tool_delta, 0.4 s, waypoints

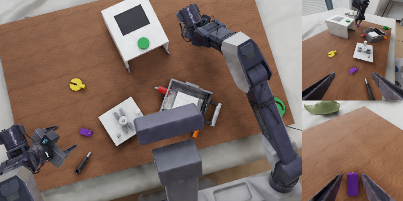R 173 1286 436, 13 93 36, 94 0 -35, 40. L -262 1152 59, 46 79 41, 73 -7 -68, 77. Camera 1342, 0 99 15, 100 0 0

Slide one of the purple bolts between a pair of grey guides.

R499502511500500500499 L500500500500500500501
